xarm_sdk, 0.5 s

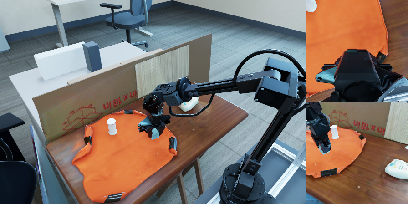R 260 72 58, 17 -4 -98, -27 -96 0, 24. Camera -97 369 521, 62 -51 -60, -64 -77 -1
arm.set_servo_cartesian([260.3, 71.7, 57.7, -179.7, -10.0, -15.8])
arm.set_gripper_position(357)

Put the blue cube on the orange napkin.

arm.set_servo_cartesian([239.2, 94.6, 26.2, -179.7, -10.0, -14.8])
arm.set_gripper_position(0)
